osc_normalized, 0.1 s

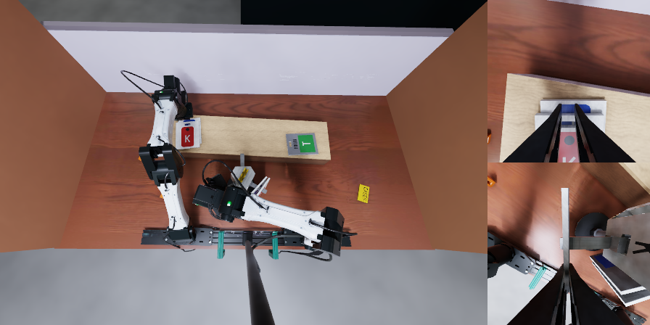R 132 90 172, 22 13 -97, 56 -83 1, 7. L 534 303 117, 33 3 -94, 12 -99 1, 16. Camera 23 32 896, 34 -1 -94, 1 -100 1

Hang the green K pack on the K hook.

[0.023, -0.032, 0.001, 0.000, 0.000, 0.000, 1.00, 0.000, 0.000, 0.000, 0.000, 0.000, 0.000, 0.68]
